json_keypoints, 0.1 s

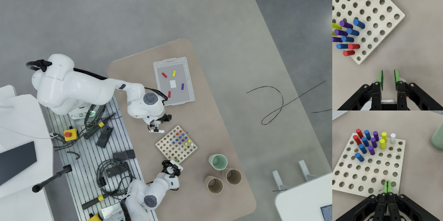R 421 -151 30, 55 34 -76, 53 -85 0, 0. L 429 104 49, 6 -28 -96, -91 37 -17, 30. Camera 406 -19 1437, 5 13 -99, 94 -35 0
{"right": {"points": [354.8, -192.2, 121.1, 415.6, -142.7, 29.8, 426.2, -159.8, 29.8]}, "left": {"points": [421.8, 137.9, 163.9, 406.5, 113.6, 44.8, 451.9, 95.1, 53.1]}}

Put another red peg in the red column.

{"right": {"points": [353.2, -192.4, 118.9, 413.4, -143.3, 26.8, 423.9, -160.4, 26.8]}, "left": {"points": [408.5, 137.2, 168.2, 400.5, 129.6, 46.2, 443.2, 107.2, 54.6]}}
